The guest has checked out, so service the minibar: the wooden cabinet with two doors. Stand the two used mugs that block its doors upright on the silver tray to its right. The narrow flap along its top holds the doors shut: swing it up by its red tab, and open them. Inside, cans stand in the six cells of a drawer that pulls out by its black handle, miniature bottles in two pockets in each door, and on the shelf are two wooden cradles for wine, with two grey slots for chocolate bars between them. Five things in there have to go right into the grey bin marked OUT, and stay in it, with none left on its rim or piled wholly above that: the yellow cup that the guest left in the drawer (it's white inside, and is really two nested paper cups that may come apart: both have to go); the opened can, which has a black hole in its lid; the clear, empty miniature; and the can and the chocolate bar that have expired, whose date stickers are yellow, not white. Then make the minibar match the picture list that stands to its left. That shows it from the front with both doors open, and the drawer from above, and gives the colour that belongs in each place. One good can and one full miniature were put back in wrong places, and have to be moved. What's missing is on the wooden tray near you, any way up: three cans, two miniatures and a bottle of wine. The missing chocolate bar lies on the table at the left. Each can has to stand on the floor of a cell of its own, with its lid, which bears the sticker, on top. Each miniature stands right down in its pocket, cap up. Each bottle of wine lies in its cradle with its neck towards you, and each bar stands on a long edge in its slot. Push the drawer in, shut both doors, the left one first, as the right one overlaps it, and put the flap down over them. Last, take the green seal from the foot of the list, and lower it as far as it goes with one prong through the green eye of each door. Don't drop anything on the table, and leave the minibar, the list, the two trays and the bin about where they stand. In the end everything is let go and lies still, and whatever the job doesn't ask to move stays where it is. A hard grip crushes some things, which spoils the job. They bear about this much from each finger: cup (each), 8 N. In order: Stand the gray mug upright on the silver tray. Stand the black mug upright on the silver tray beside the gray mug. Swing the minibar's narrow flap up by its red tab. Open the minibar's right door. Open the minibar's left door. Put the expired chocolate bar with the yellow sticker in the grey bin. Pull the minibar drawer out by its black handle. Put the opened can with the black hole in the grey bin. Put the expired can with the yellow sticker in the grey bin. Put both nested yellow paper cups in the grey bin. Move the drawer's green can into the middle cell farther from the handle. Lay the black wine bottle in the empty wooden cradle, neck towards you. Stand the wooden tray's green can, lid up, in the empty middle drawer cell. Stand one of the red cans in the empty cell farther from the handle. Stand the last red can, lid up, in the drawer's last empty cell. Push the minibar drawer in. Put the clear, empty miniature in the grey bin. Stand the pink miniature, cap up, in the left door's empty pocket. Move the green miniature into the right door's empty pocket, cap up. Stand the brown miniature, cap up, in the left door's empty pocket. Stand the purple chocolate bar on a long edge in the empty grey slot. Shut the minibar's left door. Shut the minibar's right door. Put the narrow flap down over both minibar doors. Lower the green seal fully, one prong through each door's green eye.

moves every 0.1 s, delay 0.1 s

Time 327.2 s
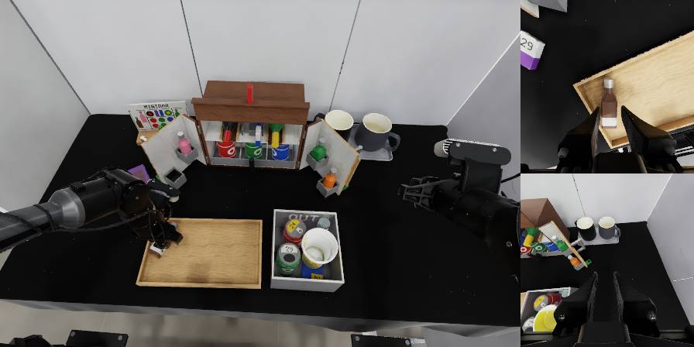C555 R575602321506569572599502490026 L442651312500600501592500461033

L498508501
L498504500500501499494
L498503500500501500494
L498503499500501500488
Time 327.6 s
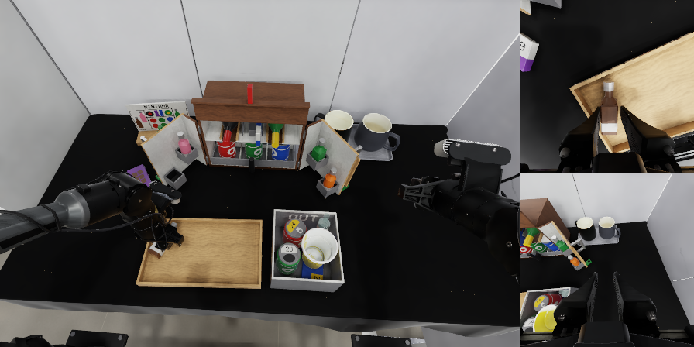C555 R575602321506569572599502490026 L442653312500600501592500460030

L498503499500500500488
L499503499500500500488
L499503499500500499494
L499503499500500500494
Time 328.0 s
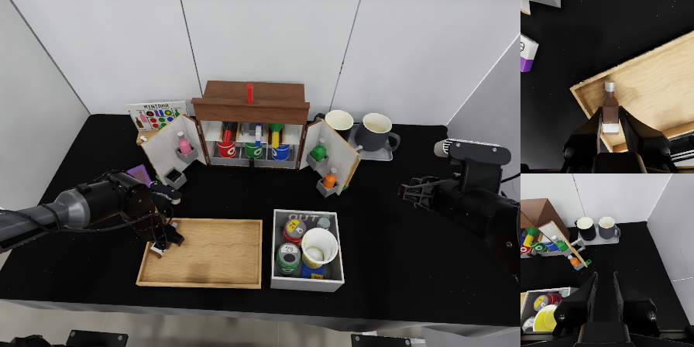C555 R575602321506569572599502490026 L442653312500600501591500460026

L499494499500500500494
L499485499500500500504
L499479499
L499474500
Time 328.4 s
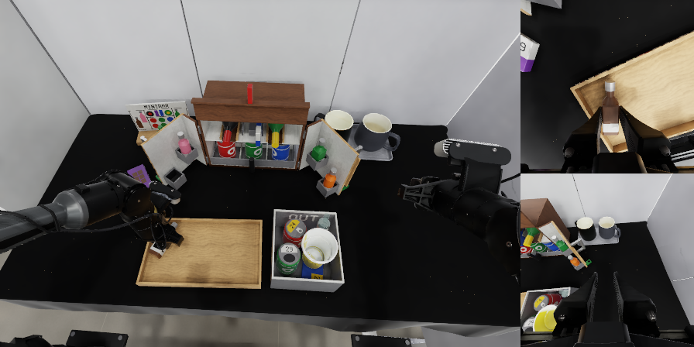C555 R575602321506569572599502490026 L442652312501600501591500459026

L501478501
L501484502
L501488502
L502490502
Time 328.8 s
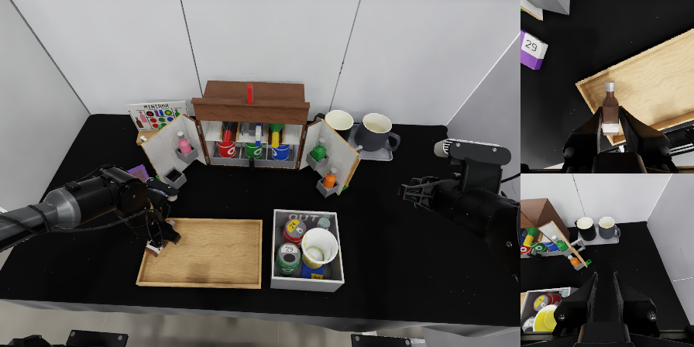C555 R575602321506569572599502490026 L442648312501600501591500459026

L502490502
L502490502
L501492502
L501495501
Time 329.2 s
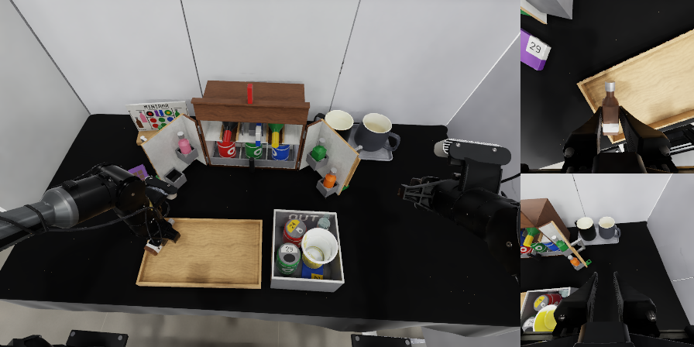C555 R575602321506569572599502490026 L442647312501600501591500459026

L501498500
hold
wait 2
R497500514505501500500 L504495502506503502500
R494499528511502500500 L507491505511507504500
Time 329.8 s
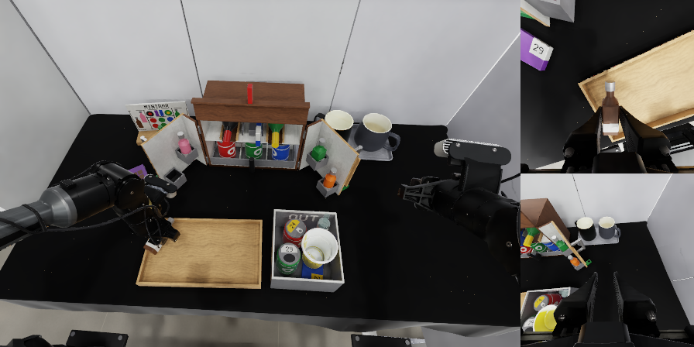C555 R575602321506569572599502490026 L442646313501600502591500459026

R487498538515500502500 L510488507515509505500
R482500541517498503500 L511488507515509505500
R481503535514497503500 L510491506514508504500
R475504531513495504504 L512490506514508503500
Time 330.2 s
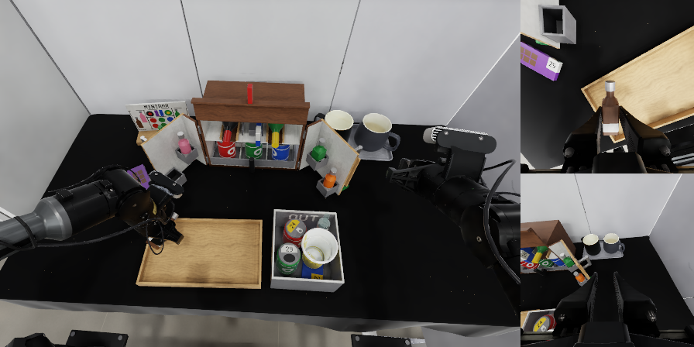C555 R571599332505556583599505491026 L445641314497599516587511452026

R469502527513492505500 L514488506515509502500
R469502523511492505500 L514488506513508501500
R465504519509490506500 L516487505514509499500
R461505516509489508500 L519485505515509498500
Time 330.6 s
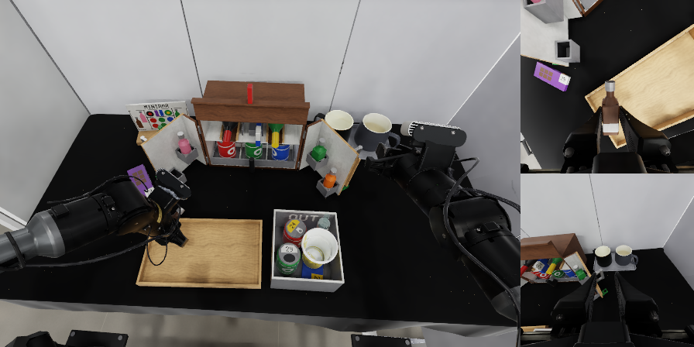C555 R562599341496543590599510499029 L449636315496595531582520446026

R464505512507489507500 L518487504514509498500
R461506508506488508500 L520485503514509497500
R458507505506487509500 L523483502514510497500
R462507503504488509500 L521484501513509497500
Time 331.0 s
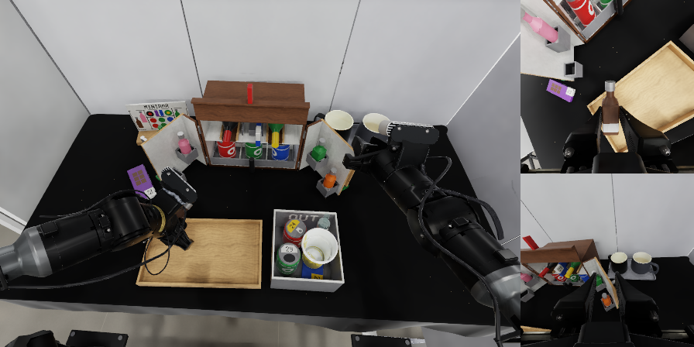C555 R550598345482534593598516513029 L455631316502589545577527442026

R461508500503487509500 L523482499513510495500
R458509497502485509500 L525481498513511494500
R462510495502486508500 L524483497512510494500
R460511492501485508505 L526482495512511494500
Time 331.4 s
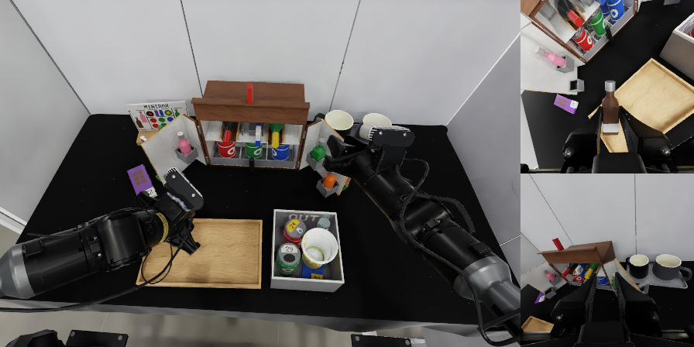C555 R537598346467526591593525527029 L462624315511582556572532439026

R458511489500484509505 L527479493513512493500
R464510489499486508500 L524482493511510493500
R463511485498486508500 L522483493509510493500
R461512482497484509500 L522485492508509494500
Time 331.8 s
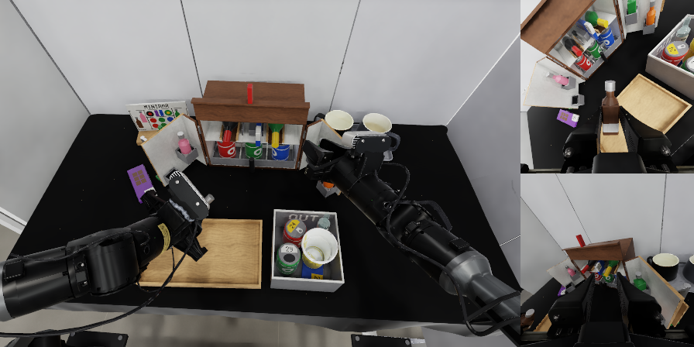C555 R525599343451520585585532541034 L469617314523573564568536436026

R466512484497486508500 L518489492507508495500
R466513481496485508500 L513494494504506497500
R465513477496484508500 L507499497502504498500
R470512479496486507500 L505502498
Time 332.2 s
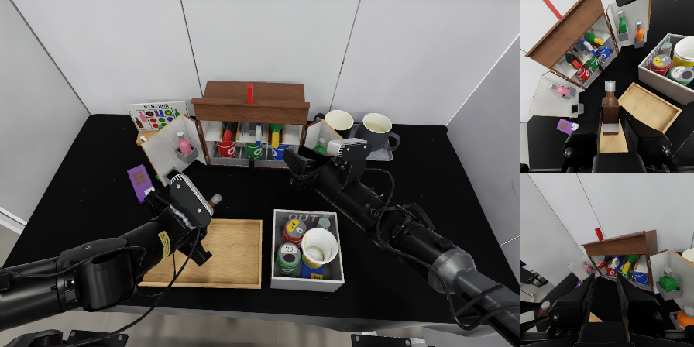C555 R514600339438516577575540553034 L473613312530568567565537434026

R470513476495485507500 L505502498
R468513473494484508500 L504502498
R474513476494486507500 L504502498
R474513473493485507500 L503502498
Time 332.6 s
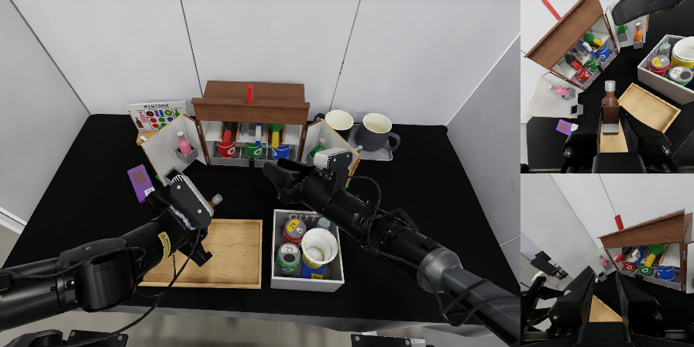C555 R504602332425512565562548562034 L473613312531568567565537433026

R473513470492484507500 L502501499
R477512474492486505500
R480511474492487505500
R483511475493488504500
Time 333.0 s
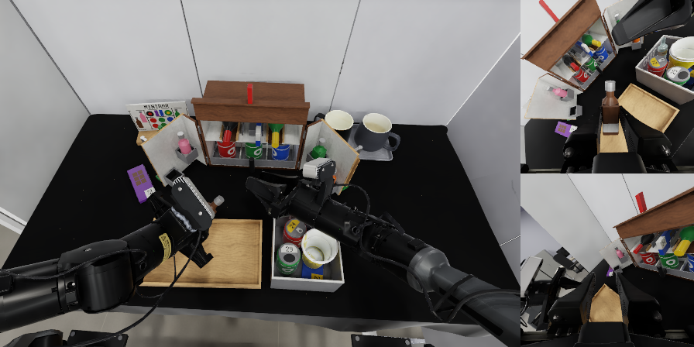C555 R496603324416509553548555568034 L474614311532567567564537432026

R484511476493488504500
R487511478493490504500
R491510485494493502500
R493510487495494502500
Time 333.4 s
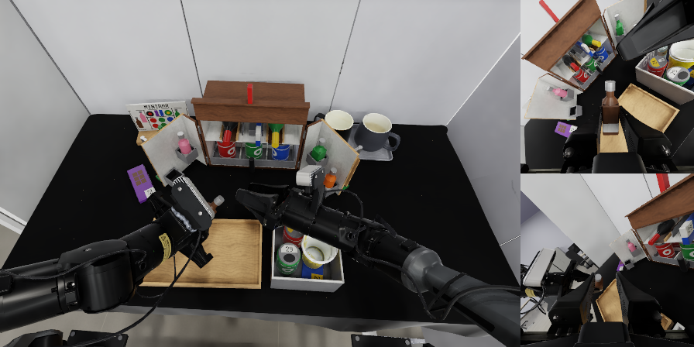C555 R491604318410507543538561570034 L474613311532567567564537432026

R494510488495495501500
R494509487495494501500
R494509487495494501500
R494509487495494501500
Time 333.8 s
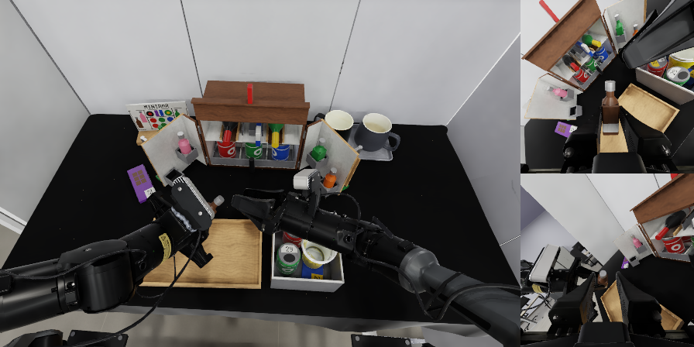C555 R489605315408506539534563570034 L474613311532567567564537432026

R494509487495495501500
R496509489496496501500
R497509492496497501500
R498509494497498500500
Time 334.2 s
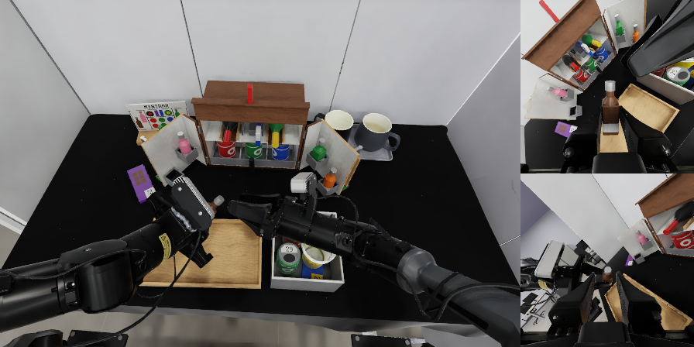C555 R487605313406505535530565570034 L474613311532567567564537432026

R499508495497498500500
R499508496497499500500
R500508497497499500500
R500508497497499499500
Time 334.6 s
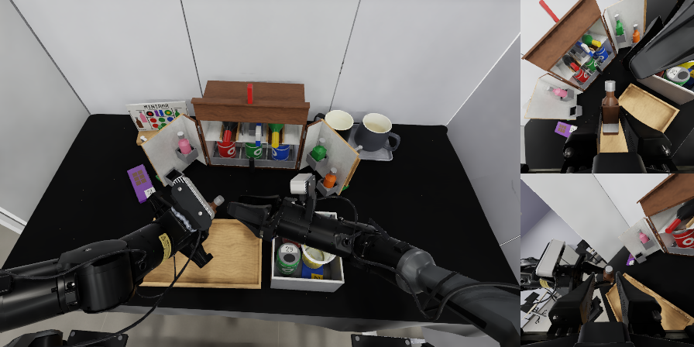C555 R487605312406505534529566570034 L474613311532567567564537432026

R500506498
R500503498
R500502499
hold
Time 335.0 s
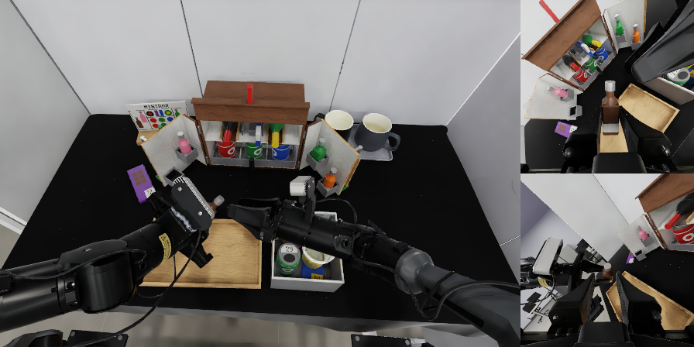C555 R487607312406506534529567568034 L474613311532567567564537432026

hold
hold
hold
R493501503
R487501507
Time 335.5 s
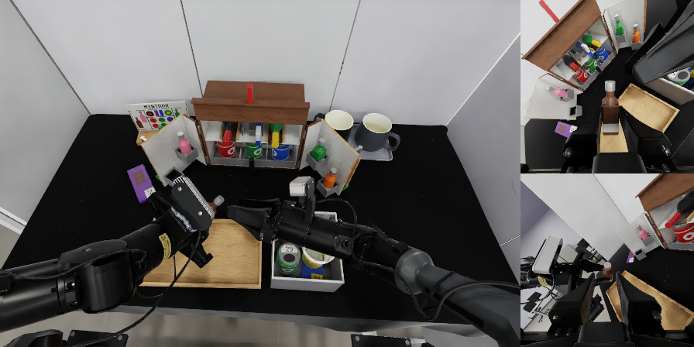C555 R487607311406507533529567568034 L474613311532567567564537432026

R488499507
R488496510503502501500
R488496510503502501500
R488496510503502500500
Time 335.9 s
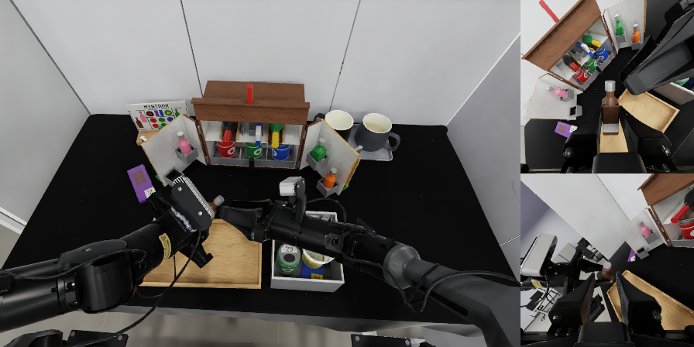C555 R483609312405507532528568568034 L474613311532567567564537432026

R491496509502502500500
R492496508502502500500
R492496508
R491496508503502500500
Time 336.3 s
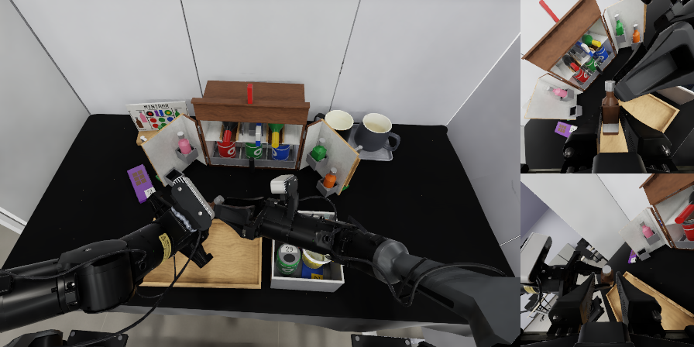C555 R480609313406507532528568568034 L474613311532567567564537432026

R491496508503502500500
R493495508
R496495507
R498495506
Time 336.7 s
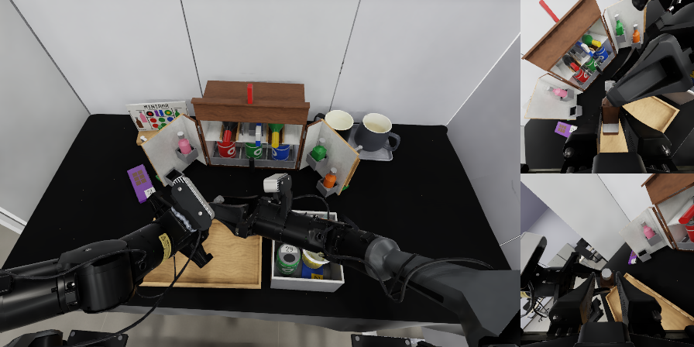C555 R477609314406507533529567568034 L474613311532567567564537432026

R499496505502501500495
R499496505502501500495
R499496504501501500492
R500498502501501500492
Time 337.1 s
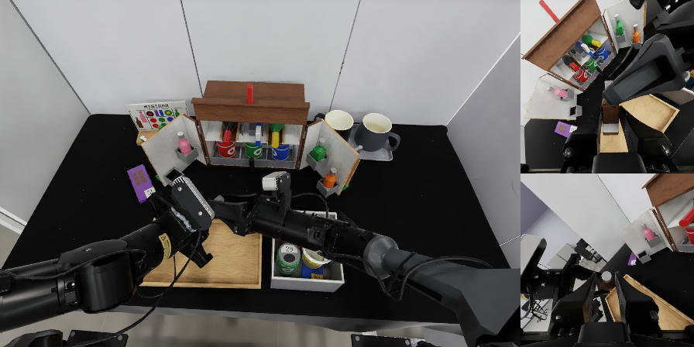C555 R477609315406507533529566569028 L474613311532567567564537432026

R500499501500501500492
R500499500500500500492
R500499500500500500492
R500499499500500500492
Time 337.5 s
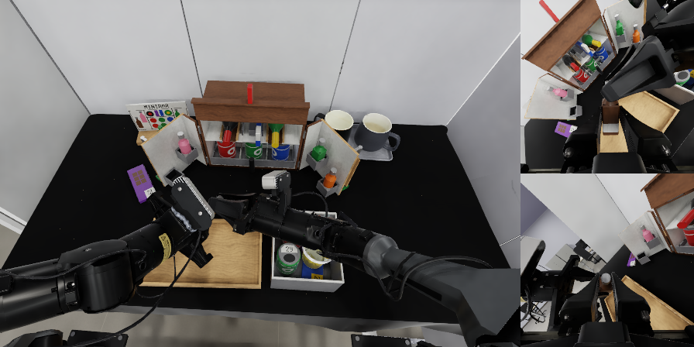C555 R477608316406507534530566569017 L474614311532567567564537432026

R500499500500500500494
R500499500500500500495
R500500500500500500495
R500500500500500500506
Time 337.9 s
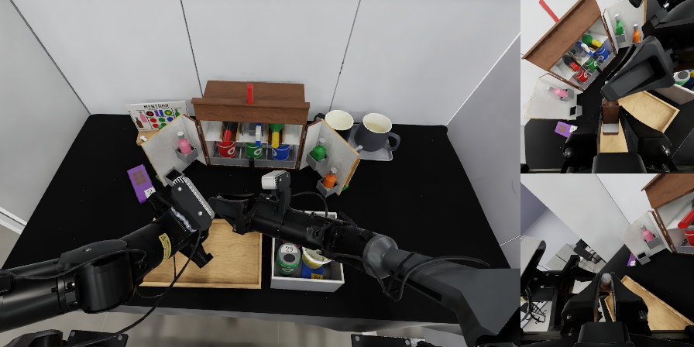C555 R477608316406507534530566569015 L474614311532567567564537432026

hold
hold
hold
L500500500500500500520
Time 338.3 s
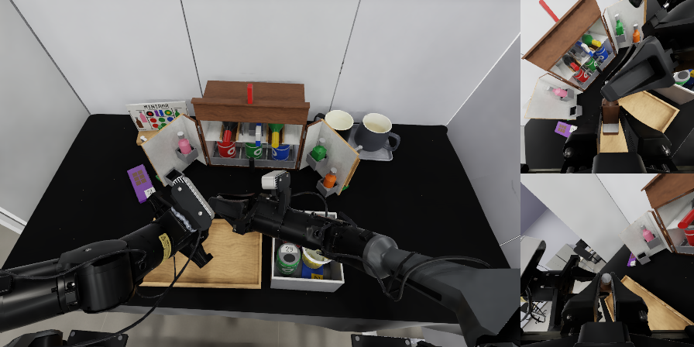C555 R477608316406507534530566569015 L474614311532567567564537432026

L500500500500500500520
L500500500500500500512
hold
R500498499
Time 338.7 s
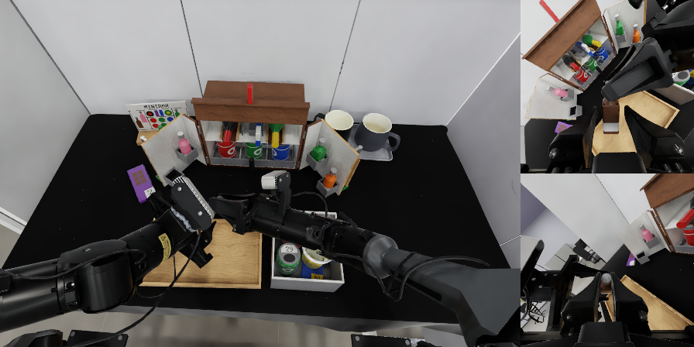C555 R477609316406507534530566569015 L474613311532567567564537432045

hold
L497492491
L493484482
L486475477497497498500
L480471477495495496500
R496495512504503499500 L475473487491492492500
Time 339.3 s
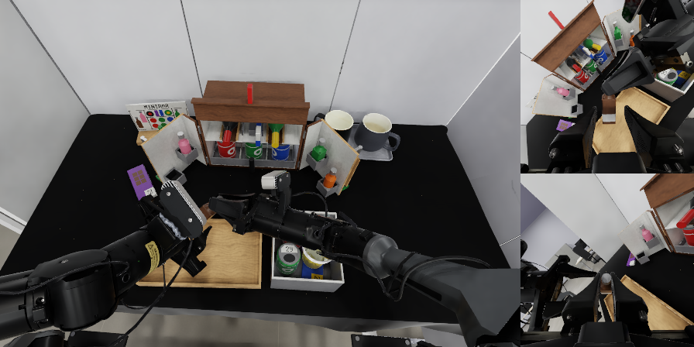C555 R477609316406507534530566569015 L472608306534567567565535432045

R493492526508507496500 L472477497489490489500
R490491538510511493500 L469485507490488489500
R490493544510514491500 L466490514492487491500
R491497539508513492500 L471495514494489493500
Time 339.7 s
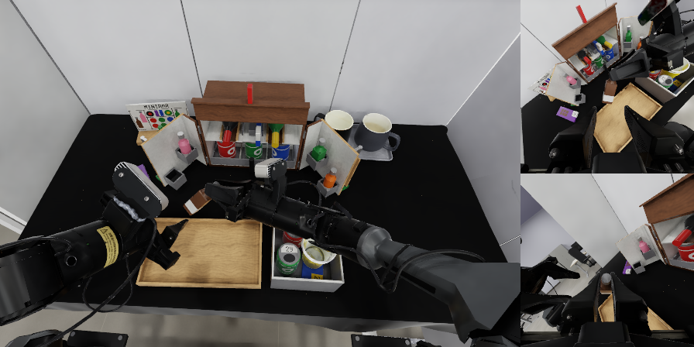C555 R475605323409507541537559572015 L462601306533569564576521439045

R491497538508512491500 L472497516496489494500
R490496538507512490500 L471498517497488495500
R490496537507512490500 L471499518497488495500
R487496537505512488500 L468501518497488496500
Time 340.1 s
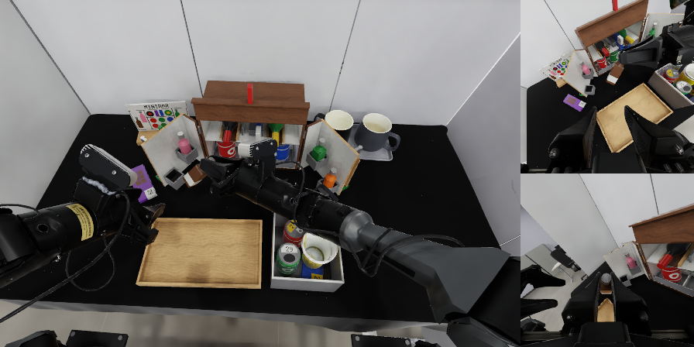C555 R472602336416510553551548572015 L450600312526572565586513451045

R485498537503512487500 L467501518498487495500
R485499534502511487500 L470501516499488496500
R478503528499508485500 L468501515499487495500
R471506524497506484500 L465503515499487495500
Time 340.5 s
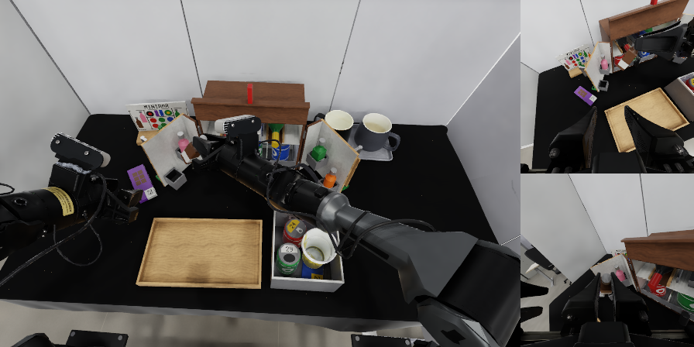C555 R467600348425518563565537567015 L438601318518573567593509465045

R471508519495504484500 L469503513499488496500
R469514511495500484500 L468503512500488495500
R467519505495497483500 L466503513500487495500
R470519501495495484500 L469503512500488496500
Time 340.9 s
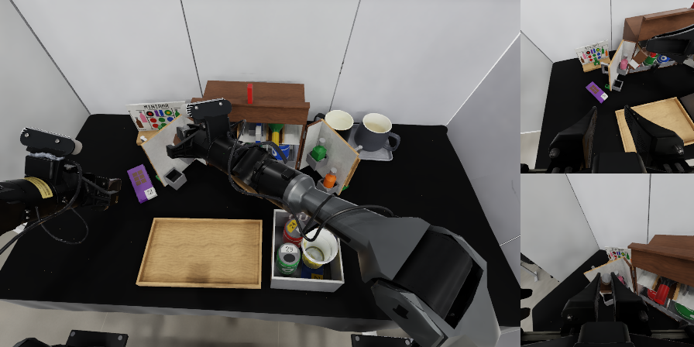C555 R457601354431531565572528563015 L426601323510572568598505481045

R472524499496491483500 L473503510500490496500
R474528500498490481500 L475503509501491496500
R475530500501487480500 L484503507501494497500
R478531498502487481500 L494503505500497498500
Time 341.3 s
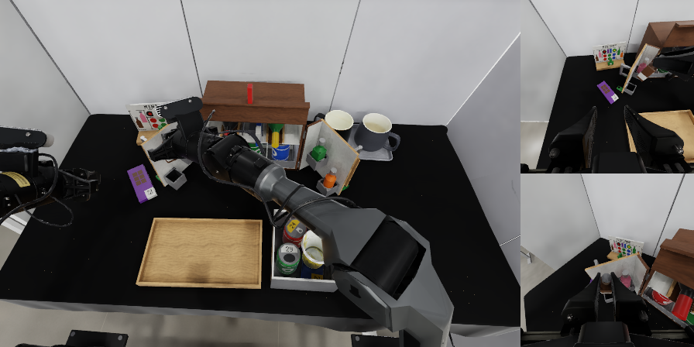C555 R447608355432546558570518569015 L416601325503571570600501494045

R486522497501490487500 L500504504
R489519497501491490500 L501504503
R491516498502492491500 L501504503
R491515499502492492500 L501503503
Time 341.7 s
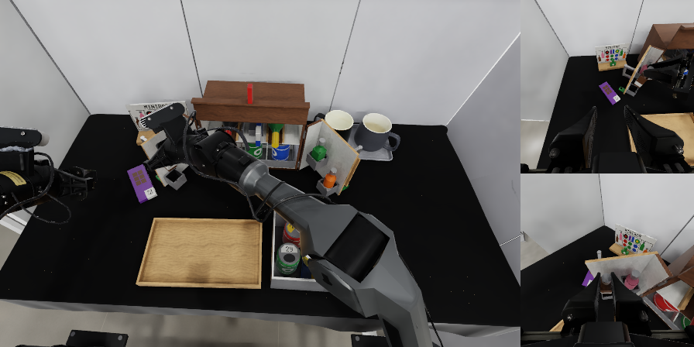C555 R442615355433555551564507577015 L415601326502571570600501496045

R493513499501494494500 L501503503
R495512498500496495500 L501501502
R498511499500497497500
R498511499500497497500
